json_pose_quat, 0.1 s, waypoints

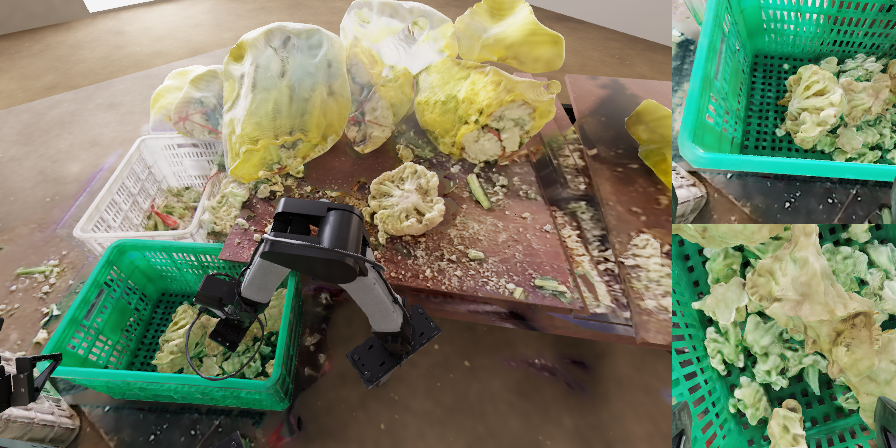R 261 57 277, 27 30 -92, 57 -82 -10, 87. L 286 352 504, 56 -35 -75, -52 -85 1, 97. Camera -111 7 1042, 52 -35 -78, -55 -83 1
{"right": {"position": [0.261, 0.057, 0.277], "rotation": [0.105, -0.937, -0.282, -0.177], "gripper": 0.087}, "left": {"position": [0.286, 0.352, 0.504], "rotation": [0.099, 0.900, -0.251, 0.341], "gripper": 0.097}}

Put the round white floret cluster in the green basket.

{"right": {"position": [0.262, 0.057, 0.279], "rotation": [0.106, -0.936, -0.279, -0.185], "gripper": 0.088}, "left": {"position": [0.287, 0.351, 0.504], "rotation": [0.098, 0.903, -0.247, 0.337], "gripper": 0.098}}
